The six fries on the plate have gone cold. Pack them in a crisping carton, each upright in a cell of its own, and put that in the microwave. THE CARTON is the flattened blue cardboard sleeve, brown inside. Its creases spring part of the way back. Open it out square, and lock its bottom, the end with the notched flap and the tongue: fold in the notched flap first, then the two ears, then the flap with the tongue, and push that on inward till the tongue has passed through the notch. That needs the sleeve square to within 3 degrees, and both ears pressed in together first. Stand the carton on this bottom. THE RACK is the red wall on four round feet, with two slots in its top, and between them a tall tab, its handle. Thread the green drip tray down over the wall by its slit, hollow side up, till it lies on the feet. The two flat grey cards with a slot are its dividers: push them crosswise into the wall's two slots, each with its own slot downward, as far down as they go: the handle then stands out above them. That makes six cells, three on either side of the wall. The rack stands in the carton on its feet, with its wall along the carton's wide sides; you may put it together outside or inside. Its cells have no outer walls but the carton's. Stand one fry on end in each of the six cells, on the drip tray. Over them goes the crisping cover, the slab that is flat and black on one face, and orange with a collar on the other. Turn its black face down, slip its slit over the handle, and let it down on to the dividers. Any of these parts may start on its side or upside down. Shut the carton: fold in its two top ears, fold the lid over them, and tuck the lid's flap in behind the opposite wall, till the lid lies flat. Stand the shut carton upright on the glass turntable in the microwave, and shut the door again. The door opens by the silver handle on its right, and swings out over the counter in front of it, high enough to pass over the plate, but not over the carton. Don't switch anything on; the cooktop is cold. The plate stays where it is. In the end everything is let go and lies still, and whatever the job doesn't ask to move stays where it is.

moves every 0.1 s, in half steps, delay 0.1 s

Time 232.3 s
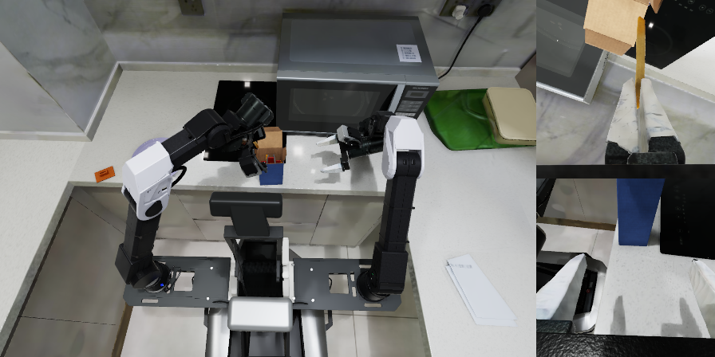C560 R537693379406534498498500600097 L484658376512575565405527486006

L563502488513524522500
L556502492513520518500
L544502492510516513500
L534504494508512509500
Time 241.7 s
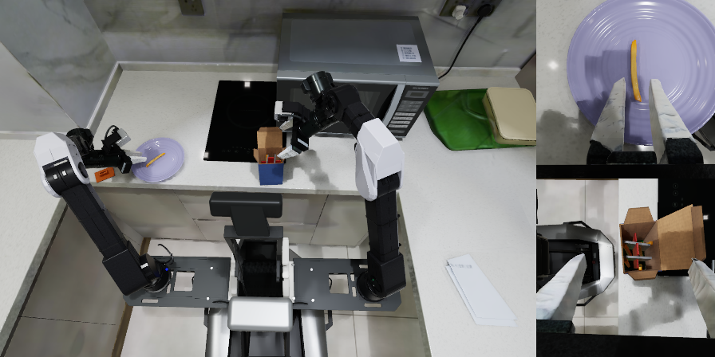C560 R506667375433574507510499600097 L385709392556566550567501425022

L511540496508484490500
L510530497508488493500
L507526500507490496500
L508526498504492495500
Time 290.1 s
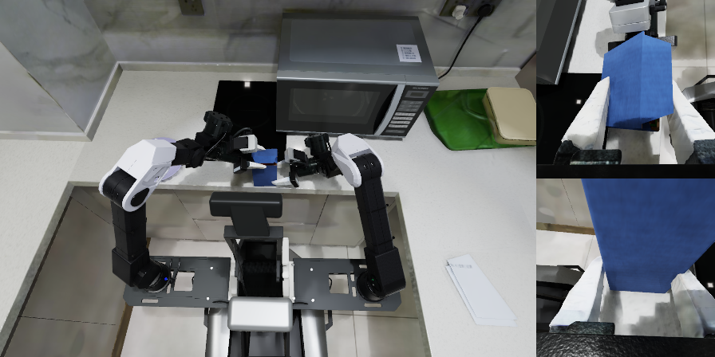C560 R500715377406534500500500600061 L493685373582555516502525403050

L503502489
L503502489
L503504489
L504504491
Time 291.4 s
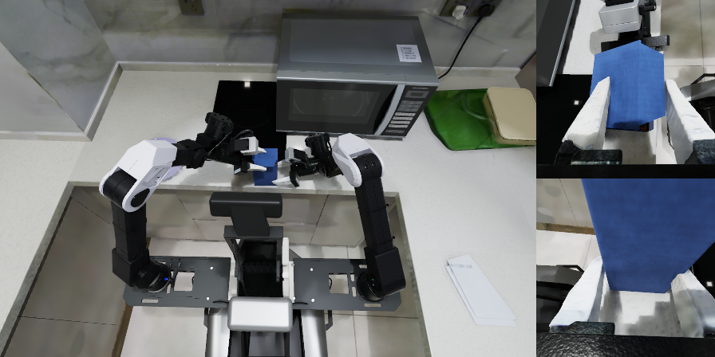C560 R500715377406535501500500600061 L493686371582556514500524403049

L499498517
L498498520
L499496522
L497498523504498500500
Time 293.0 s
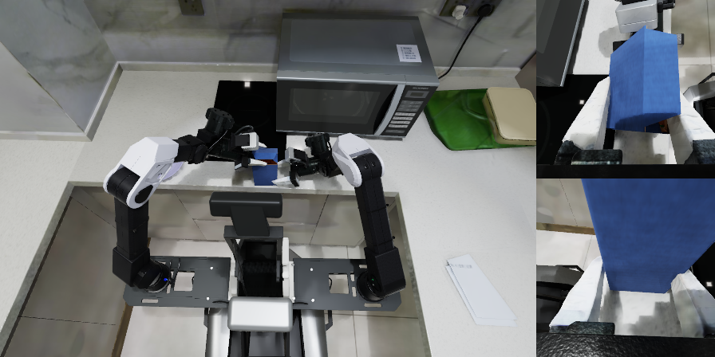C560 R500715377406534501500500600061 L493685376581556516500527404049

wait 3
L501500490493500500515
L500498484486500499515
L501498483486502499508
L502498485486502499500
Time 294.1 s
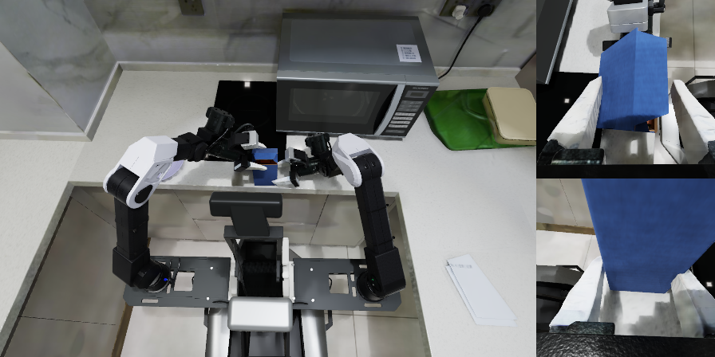C560 R500715377406534500500499600061 L493685373582557510501517401062

L501504486491502501495
L502506485493502500500
R502500503 L502504485494502501500
R502500503 L502504485494502501500
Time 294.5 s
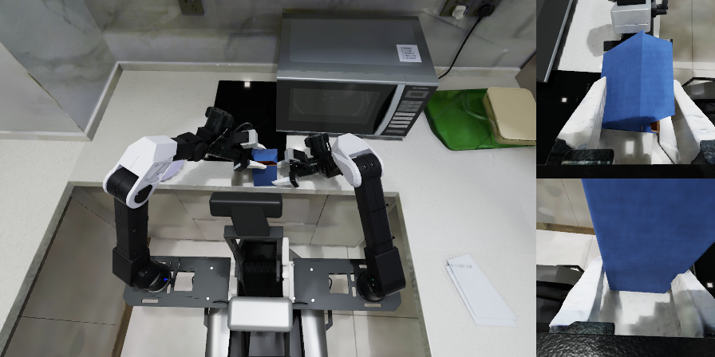C560 R500715377406534500500499600061 L493685373582557510502515401056

L501506486494502501500
L501506486496504500500
L502506487
L501504490
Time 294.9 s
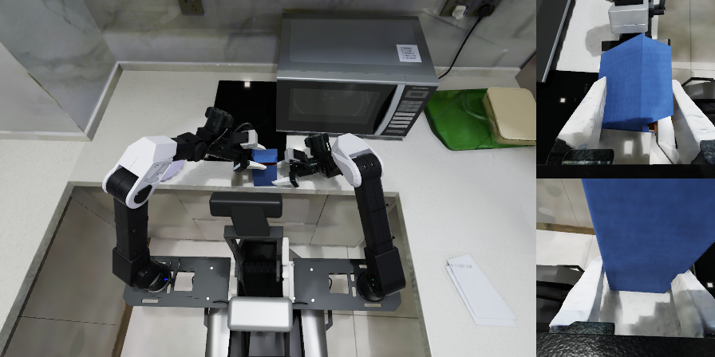C560 R500715377406534500500500600061 L493685372582557509501514401056

L502502496
hold
hold
L499498503
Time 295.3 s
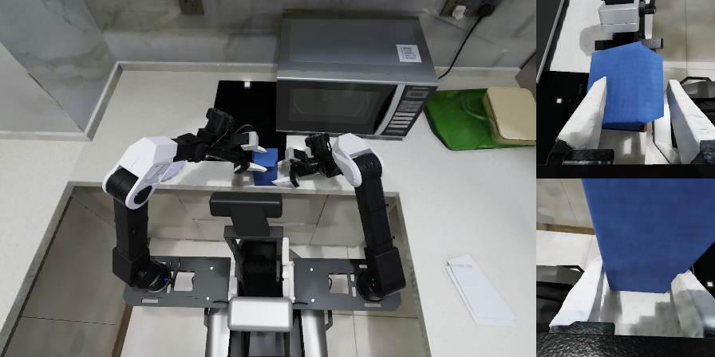C560 R500715377406534500500500600061 L493685371582557507500513401056

L499498503
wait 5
L500498507
L499500510498498501500
L499500510501498502494
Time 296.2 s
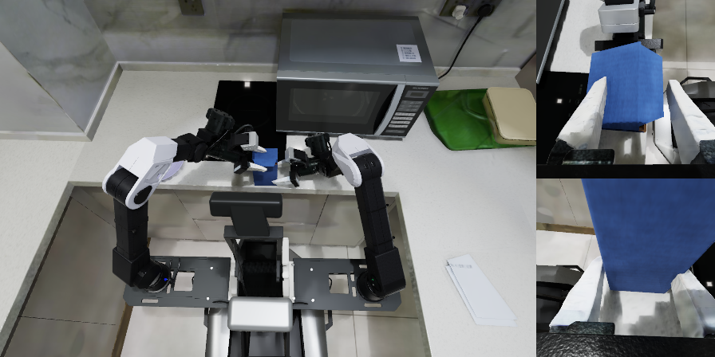C560 R500715377406534501500500600061 L494685371582557507500513401055

L500500512504500500494
L500500512507500500494
L498500513509500499500
L498502513509500499494
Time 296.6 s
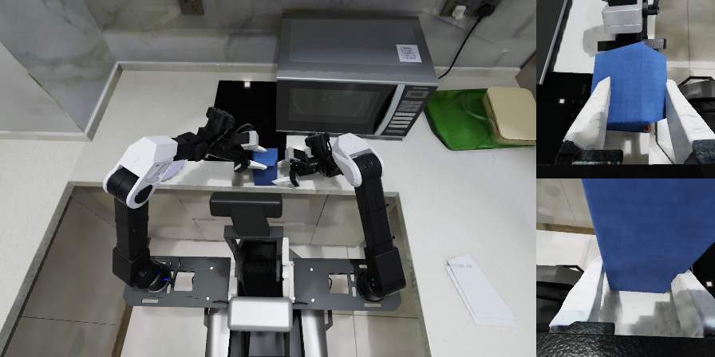C560 R500715377406534501500500600061 L494685372582557508500515401048

L498500513510498501495
L498502508505498501500
L499504505
L499504505
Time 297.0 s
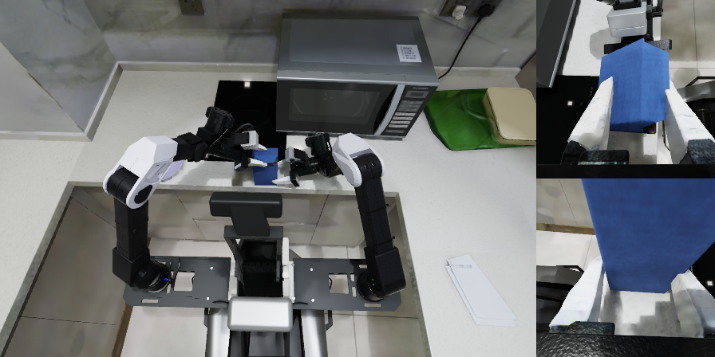C560 R500715378406535501501500600061 L494684373582556511500520402044

L499504505
L499504505
L499504505
L498504504
L498504504
L498504504
L498504504
L499502503
L498502501
hold
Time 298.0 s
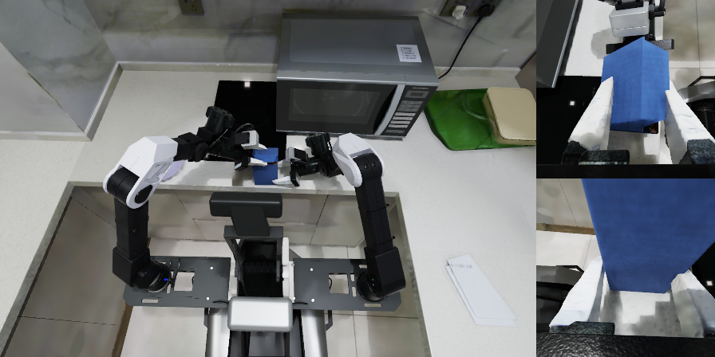C560 R500715378406535501501500600061 L494684374582556512500521402043

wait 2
L499502494488500500510
L499500487477500500510
L501494486467502499508
L504488488464502498500
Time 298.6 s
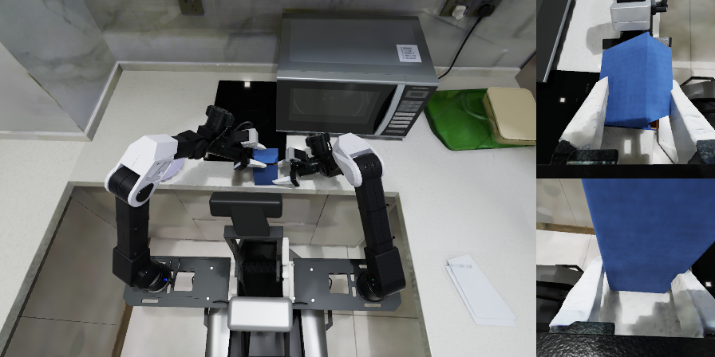C560 R500715377406534501500499600061 L493685374582557507501511401053

L505492492477502497500
L505494492492502498500
L506496494497504499495
L505496497497504499495
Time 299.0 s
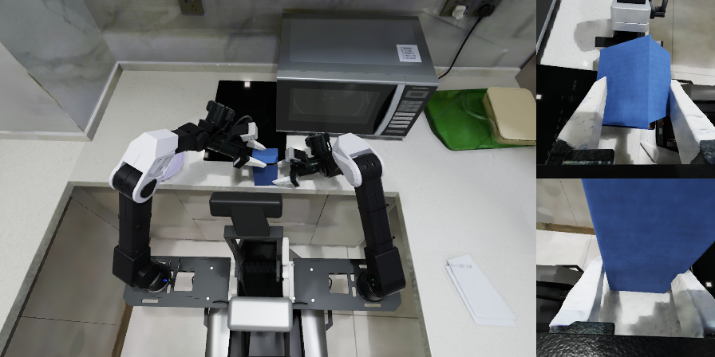C560 R500715377406534500500499600061 L493684374582557501502499400055

L505498497506504499492
L506500499515502498493
L505502497522502498493
L504504495526502501495
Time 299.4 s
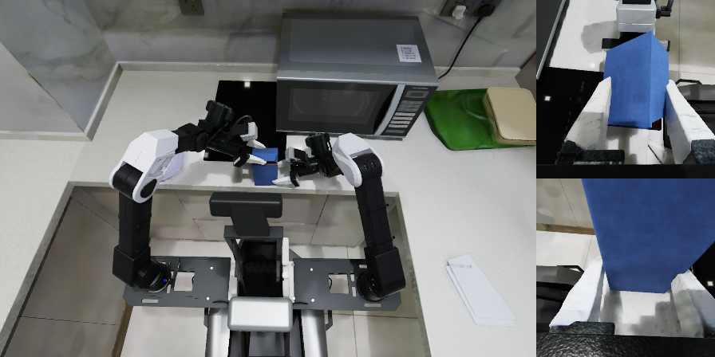C560 R500715377406534501501500600061 L493685376582557505502507400046

L503502493523504500492
L505498492521504499494
L506496490512504500500
L506496487
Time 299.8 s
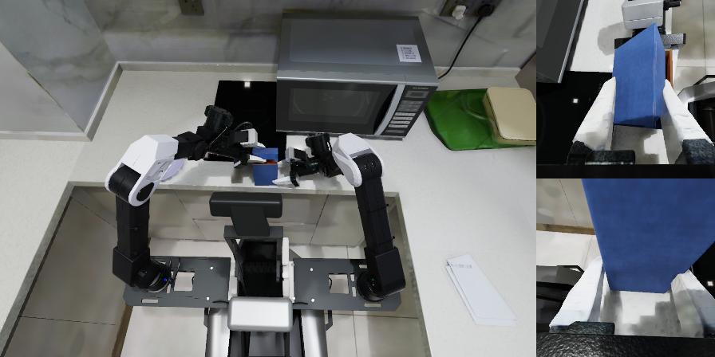C560 R500715377406534501501500600061 L493686377581556515502523403039

L506494487
L506496487
L506496487
L506496490
L505496492
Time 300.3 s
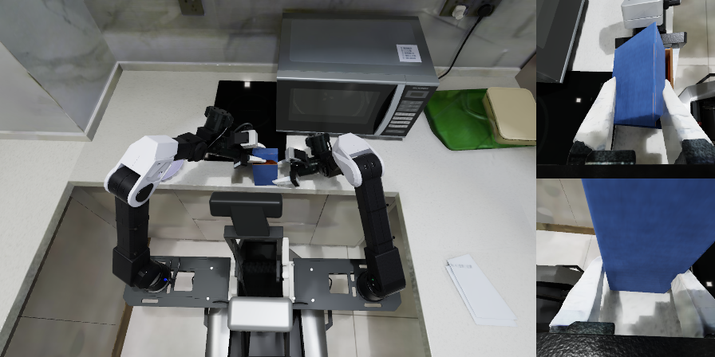C560 R500715377406534501500500600061 L493686377581556516502524403039

L505496492
L505496492
L505496492
L504498495
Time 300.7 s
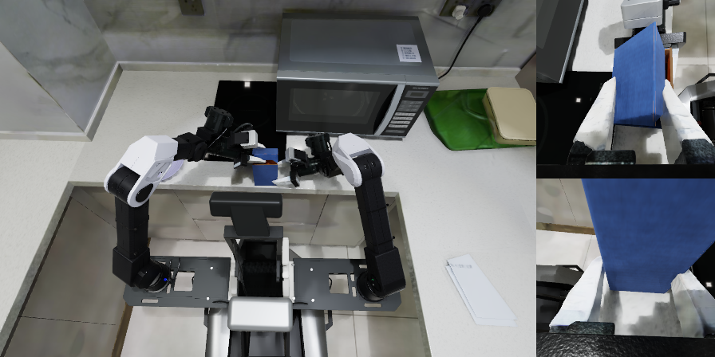C560 R500715377406534500500499600061 L493686376581556515501524403039

L504498495
L504498495
L502498496
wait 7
L500500500502498499495
L500500496504498500495
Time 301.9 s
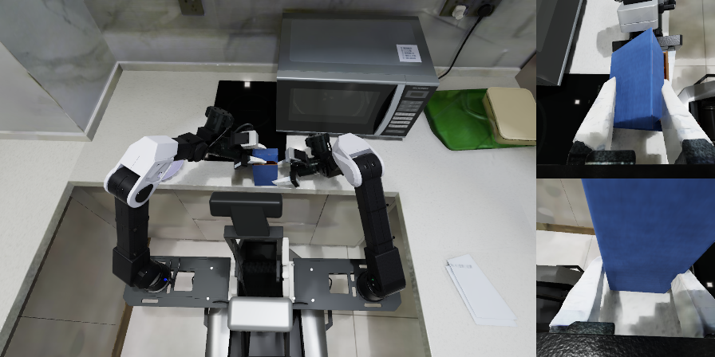C560 R500715377406534500500500600061 L493685376582556514500524403038

L499502494504500500493
L499504491503500501494
L501502490502500499493
L502504487500502500494
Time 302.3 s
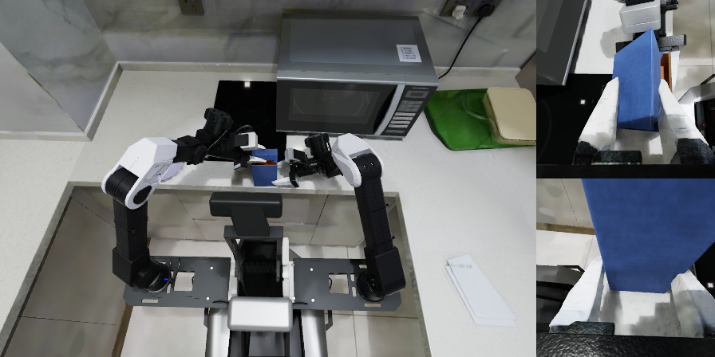C560 R500715377406534500500500600061 L493685376582555517502527404034

L502504487
R502500503 L502506487
R502500503 L503506489
R502500503 L503508489
R502500503 L503506489497502502507
R502500503 L503506489
R502500503 L503506489
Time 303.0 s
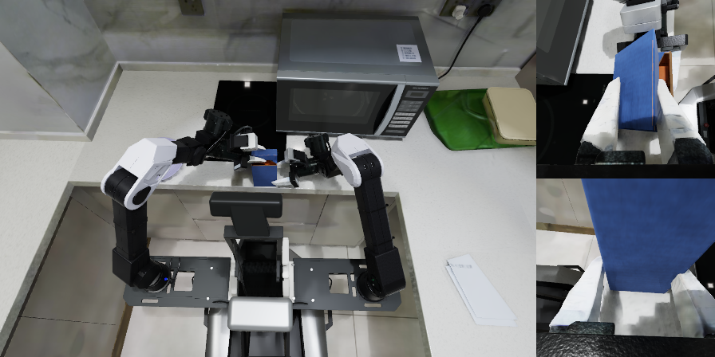C560 R499715377406534499499500600061 L493685376581555519502529404031

R502500503 L503504489
R502500503 L503504489
R502500503 L503506489
R502498503 L503506489
R502500503 L503504489
R502500503 L503504489
R502500503 L503506489
R502498503 L503506489
R502500503 L503506489
R502500503 L503506489
R502500503 L504502491498502501514
R502500503 L503498493500502500500
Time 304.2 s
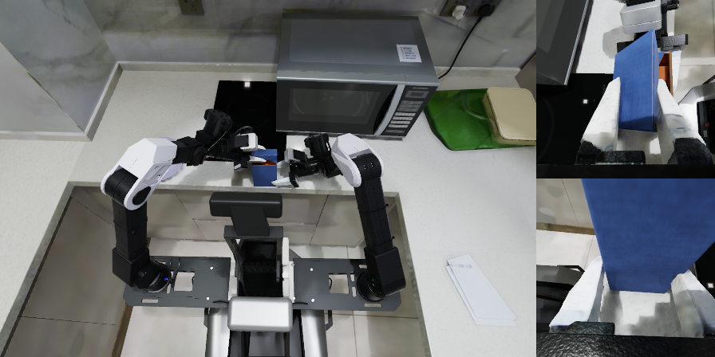C560 R499715377406534500500500600061 L493685375581555518501529404034

L498494501512500500500
R500500496 L493490511521496499494
R500500496 L492492507528496500490
R500500496 L491492505533496501493
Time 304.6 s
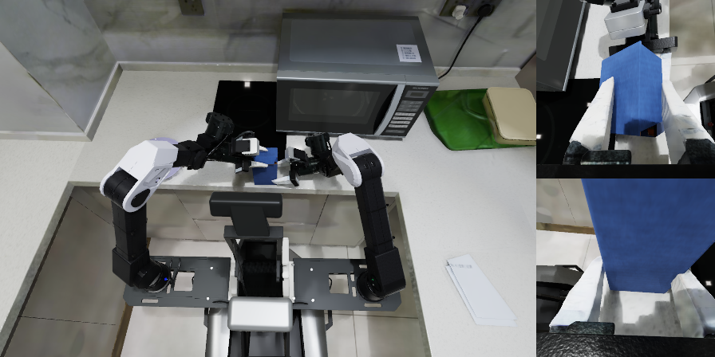C560 R500715378406535501501499600061 L494685373582554518499533406042

R500500496 L492494507521494499500
R500500496 L493494509509494499500
L492498514496494500494
L491500512486494499494
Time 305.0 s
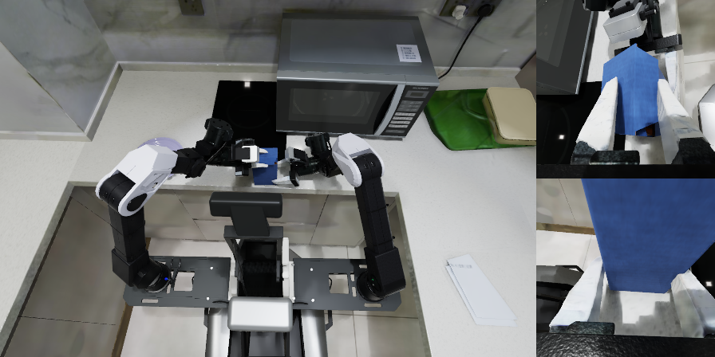C560 R500715378406534501501499600061 L494685371582552524498544410034

L492502514478494499492
L491504517474494499492
L491508517482494501493
L492512514492494502490
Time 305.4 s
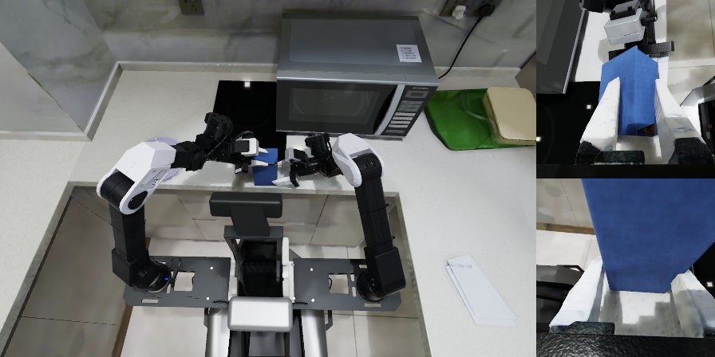C560 R500715377406534500500500600061 L494683371583553517499532405032

L491514512498494504490
L491514512498494504504
L491514512498494504500
L491514512498494504490
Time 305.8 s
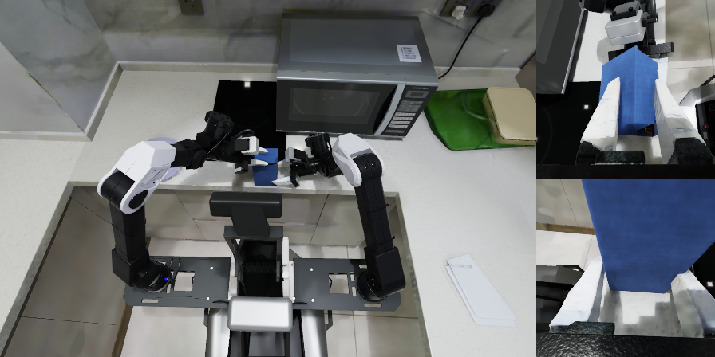C560 R500715377406534500500500600061 L495683372583553516499531405031

L492514510497496502490
L492512510497496502504
L492512507
L494512506
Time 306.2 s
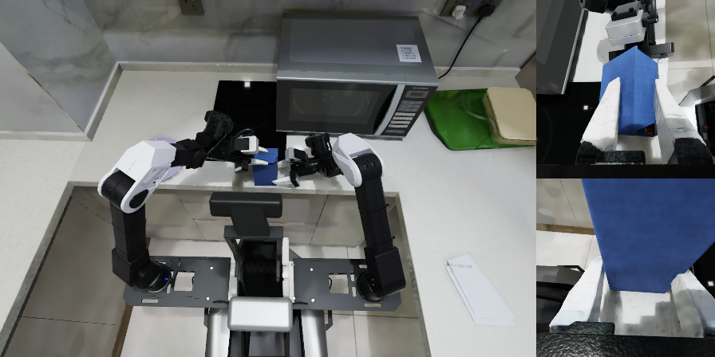C560 R500715377406534500501501600061 L495683372583553516499531405031

L494512506
L494512506
L494512506
L494512506
L494512506
L494512506
L494512506
L493512504
L492508502493496504514
L493504500488496503500
L496494498482498501507
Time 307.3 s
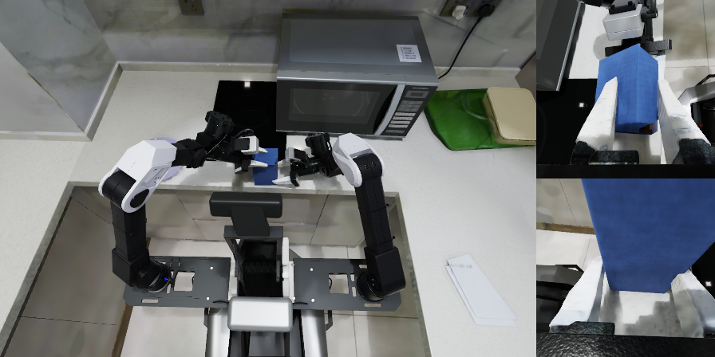C560 R500715378406535501501499600061 L494684372582555515499528404036

L500474500482500497500
L501474502476500495510
L502478503474500495510
L502480508486500497505
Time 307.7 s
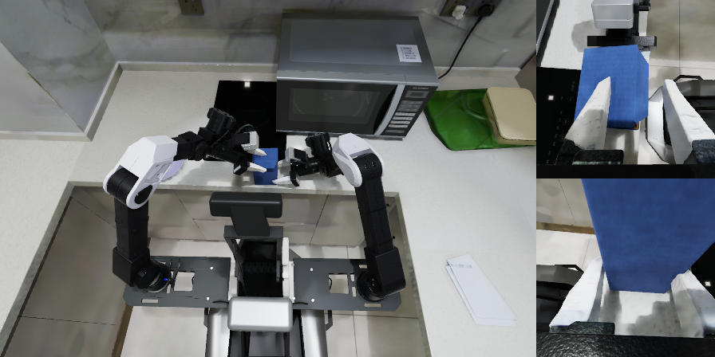C560 R500715378406535501501499600061 L493686369581559504500508400048

L502480511
L502480508507500496500
L501480506509500495500
L501480506509500495500
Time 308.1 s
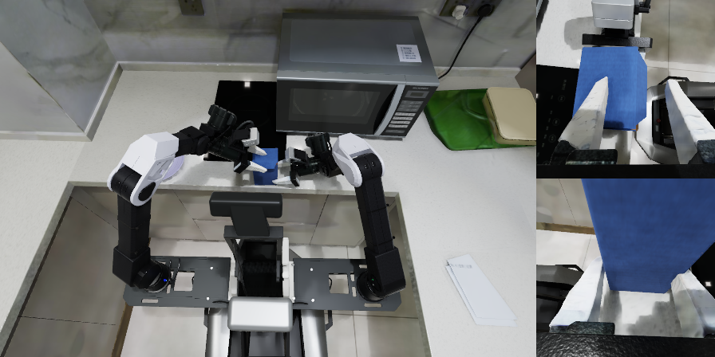C560 R500715378406535501501499600061 L494685370581559499500499400053

L500480507507500496500
L500484504505500497500
L500488504
L501490502
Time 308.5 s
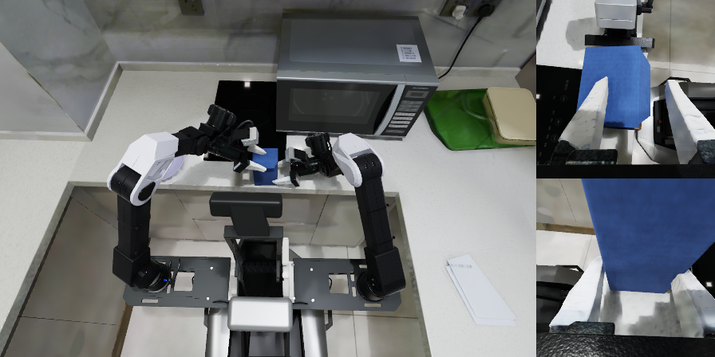C560 R500715377406534501500499600061 L493685370581558500500499400053

L501492502
L501496502
hold
hold
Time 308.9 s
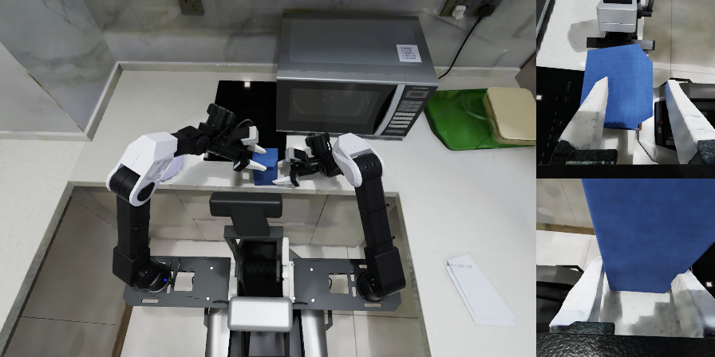C560 R500715377406534500500499600061 L493684370582558500500500400053

hold
hold
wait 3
L501498502497500499496
L500494504
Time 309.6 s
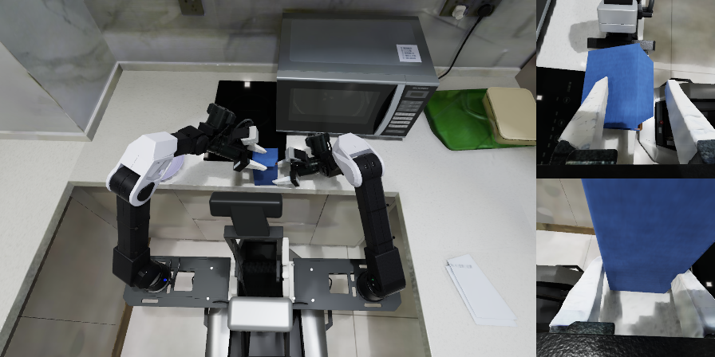C560 R500715377406534501500499600061 L493684370582558500500501400053

L500490507494500501493
L500492507493500500495
L500498504
L499502503
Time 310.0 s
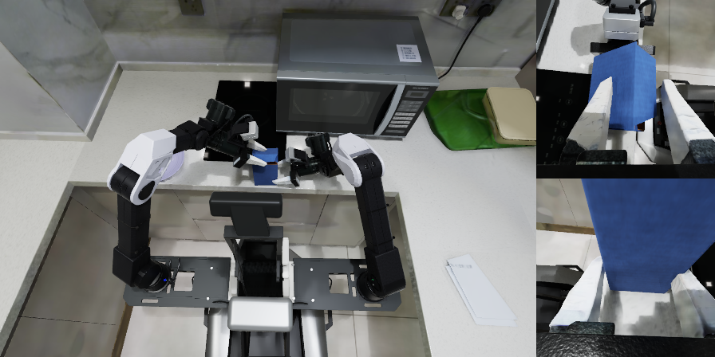C560 R500715377406534501500499600061 L494681372582557499500499400045

hold
hold
hold
L499504498
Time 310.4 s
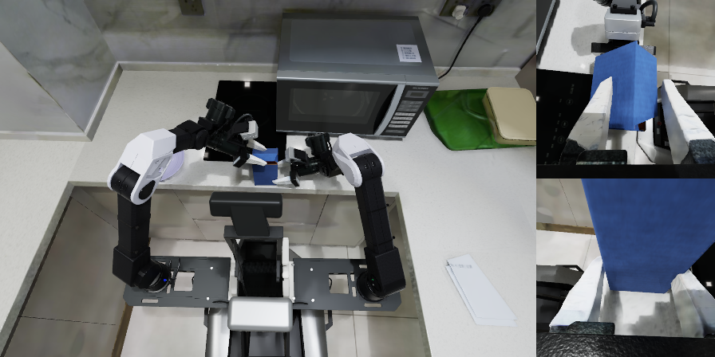C560 R500715377406534501501499600061 L494681372582557499500499400045

L499504498
L501504497496500500500
L500504496494500501500
L500506493492498502500
L499504491491500501500
L499504491494500501500
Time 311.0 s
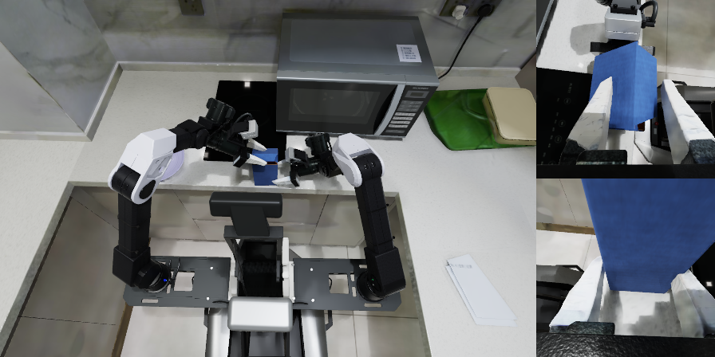C560 R500715377406534501500500600061 L493681372582557498501496400045

L500504493
L501506497498500501492
L501504502498500501492
L501506502500500500490
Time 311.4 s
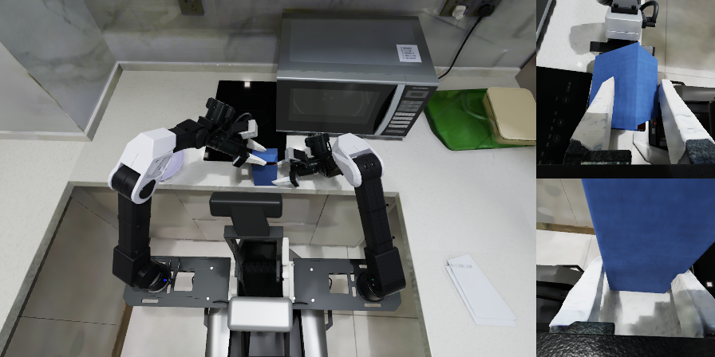C560 R500715377406534500500500600061 L493681372582557498501495400040

L500504504503502501494
L500506504514502501491
L500506504523500500493
L500504500515500502500
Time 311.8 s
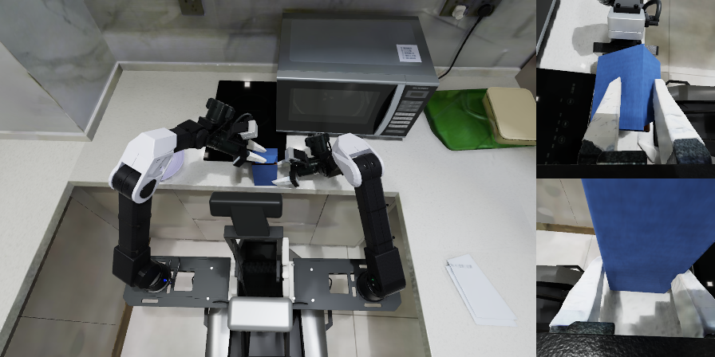C560 R500715377406535500501500600061 L493682373582557500500501400029

hold
hold
hold
hold
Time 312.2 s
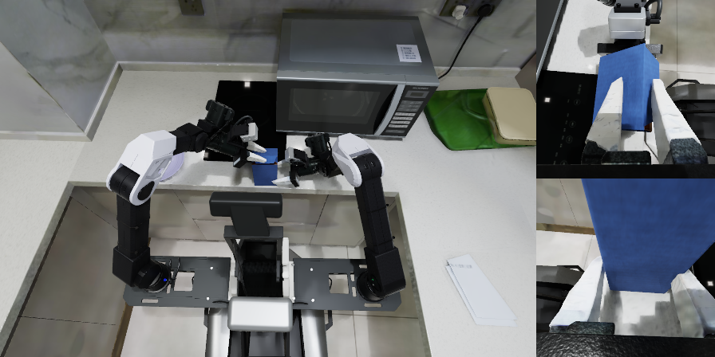C560 R500715377406535501501500600061 L493682373582557503500505400027

hold
hold
hold
L501502502509500499500
L499504503518500499500
